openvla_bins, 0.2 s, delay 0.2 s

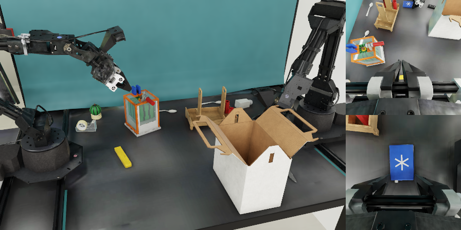R 324 72 1114, -11 51 85, 97 -13 21, 53. L -133 -83 903, 65 48 59, 39 46 -80, 0. Camera 627, 0 -87 -49

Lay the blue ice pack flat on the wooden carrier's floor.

128 110 119 124 127 132 150 128 128 128 128 128 128 0
